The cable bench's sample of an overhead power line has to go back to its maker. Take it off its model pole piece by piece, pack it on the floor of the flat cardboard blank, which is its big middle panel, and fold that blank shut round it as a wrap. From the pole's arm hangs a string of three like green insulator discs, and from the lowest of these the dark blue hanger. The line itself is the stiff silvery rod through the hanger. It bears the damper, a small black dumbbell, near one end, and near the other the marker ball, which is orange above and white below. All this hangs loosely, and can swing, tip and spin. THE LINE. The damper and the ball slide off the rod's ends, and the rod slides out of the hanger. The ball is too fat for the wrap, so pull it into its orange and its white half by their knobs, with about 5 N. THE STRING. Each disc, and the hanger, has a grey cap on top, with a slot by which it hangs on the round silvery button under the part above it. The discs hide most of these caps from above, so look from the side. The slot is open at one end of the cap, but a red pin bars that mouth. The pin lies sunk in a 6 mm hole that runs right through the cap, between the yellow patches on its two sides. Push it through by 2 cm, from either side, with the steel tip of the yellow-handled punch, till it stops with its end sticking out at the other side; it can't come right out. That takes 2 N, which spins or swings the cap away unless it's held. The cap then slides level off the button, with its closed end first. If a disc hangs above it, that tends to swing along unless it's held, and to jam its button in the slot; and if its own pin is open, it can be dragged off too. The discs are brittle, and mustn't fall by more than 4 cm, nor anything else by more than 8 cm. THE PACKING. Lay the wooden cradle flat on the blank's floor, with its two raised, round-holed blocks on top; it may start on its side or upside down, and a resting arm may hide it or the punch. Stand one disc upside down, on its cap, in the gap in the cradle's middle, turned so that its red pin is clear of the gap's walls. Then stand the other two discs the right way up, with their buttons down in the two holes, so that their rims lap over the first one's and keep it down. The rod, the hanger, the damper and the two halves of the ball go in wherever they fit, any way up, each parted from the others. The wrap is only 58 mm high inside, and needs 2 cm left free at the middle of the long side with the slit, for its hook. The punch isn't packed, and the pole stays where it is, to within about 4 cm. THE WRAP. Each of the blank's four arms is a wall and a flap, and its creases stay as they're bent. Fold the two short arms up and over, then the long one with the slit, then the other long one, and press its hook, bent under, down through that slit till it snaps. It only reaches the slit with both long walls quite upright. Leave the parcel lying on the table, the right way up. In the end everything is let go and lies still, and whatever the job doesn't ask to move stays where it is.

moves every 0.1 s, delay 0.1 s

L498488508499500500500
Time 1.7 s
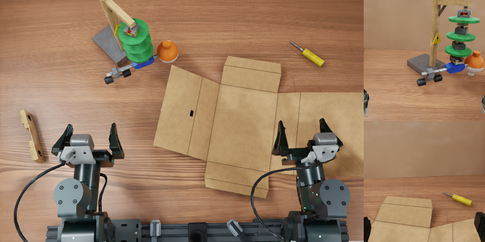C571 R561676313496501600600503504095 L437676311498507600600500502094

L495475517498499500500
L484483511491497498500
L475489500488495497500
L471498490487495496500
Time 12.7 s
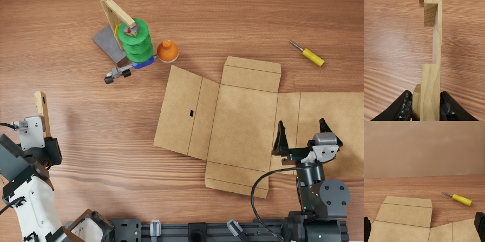C571 R561676313496501600600503504095 L397702308478573565598514517018

L536481516515522514490
L536482515514522513490
L536482514514521513490
L536482514514521513490
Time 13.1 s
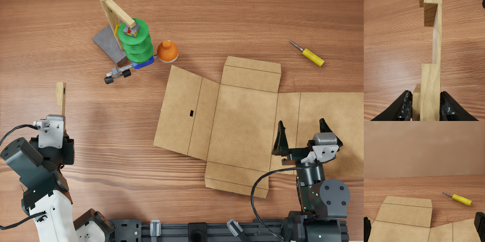C571 R561676313496501600600503504095 L408697313484559579596527500018

L536482513514521514490
R499488508 L535484512513520513490
R497475517499499499500 L534485511512519513490
R498476516 L525488508509515510490
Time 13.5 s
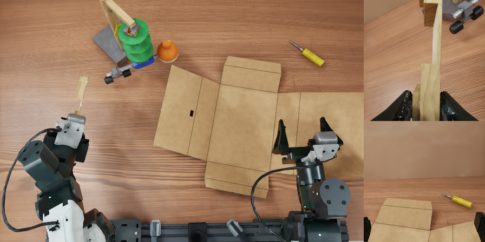C571 R561675314496502600600503504095 L419693318494545589590541486018

R490472512496495497500 L526487508510515511490
R482472508495490494500 L529485509512517512490
R475473507492486492495 L535485510513519513490
R470475506491483490495 L536486510513520514490
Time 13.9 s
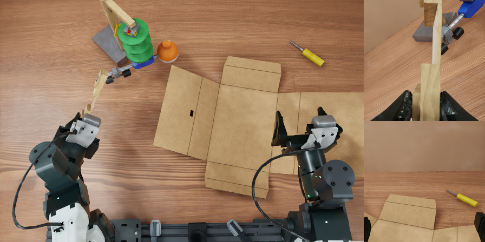C571 R559672318493511599600502507095 L426689321503535594583551479018

R468475506491482490495 L536487510512520514490
R467475506492481490500 L535490509511520514490
R467475506492481490500 L536489509512520515490
R467476506492481490500 L537489509512520515490
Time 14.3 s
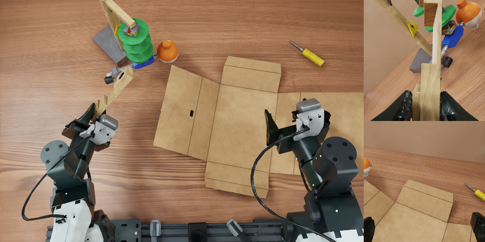C571 R548669320476531592596495526088 L438683326520520596569567472018

R467475506492481491495 L537490508512519515490
R467475506492481491495 L536488508513519515490
R467475506492481491495 L535486509514519515490
R467475507492481492500 L536483511515520515490
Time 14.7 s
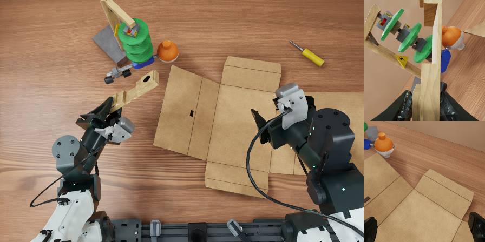C571 R540667321466547581590492543084 L449682328534514593555577468018

R467475507492481492500 L536478513517520516490
R467476507492480493500 L537474514518521516490
R467476507492480493495 L537474513519521516490
R467477507492480493495 L537474513519521515490
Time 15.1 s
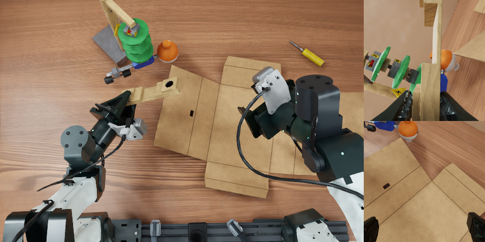C571 R530664322458564564580493560081 L459680331551510586537587468018

R466476506492480494495 L537474512520521515490
R466477507492480494500 L537474511520521515490
R475481506497486497500 L527478507516515511490
R476482506498487498500 L524480506515514510490
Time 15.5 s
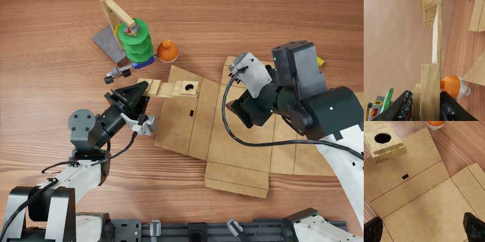C571 R520661323454579542565498576074 L472675335568505574517596477018

R478484502496487497500 L523483507513513509490
R476484505496487498500 L524482508513513509490
R482488505498490500500 L518484506511510507490
R484491504499492501500 L515485505510509506490
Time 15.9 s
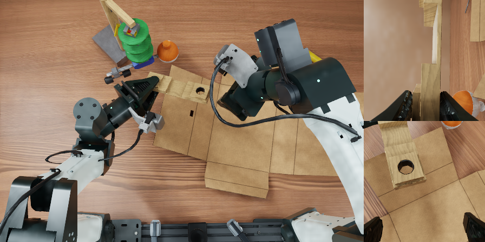C571 R515659324455584530557501582074 L478672337575505565507599485018

R485493503500493501500 L514486505509508505490
R484495503500494501500 L514485505509508505490
R485497502499495501500 L513485505509508505490
R486497502499495501500 L512485505509507504490
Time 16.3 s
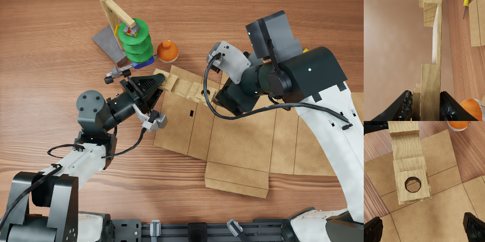C571 R513659325455585527553502585074 L481671338579506561502599488018

R486497503499495501500 L513486505509507504490
R486497503499495501500 L513487504508507504490
R488495502500496501500 L510487504507506503490
R490494501500496502500 L507487503506504502490
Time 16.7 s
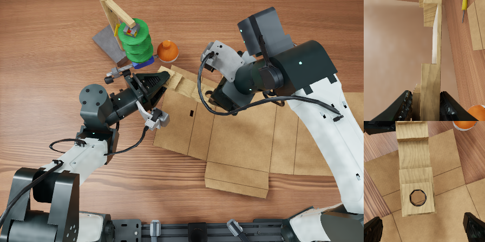C571 R510660325455587523551503586074 L484670339582507557497600493018

R492493501501497502500 L505488503505503501490
R493493501501497502500 L504489503505503501490
R493494501501498502500 L504488503505502500490
R493494501501498502500 L504488503504502500490
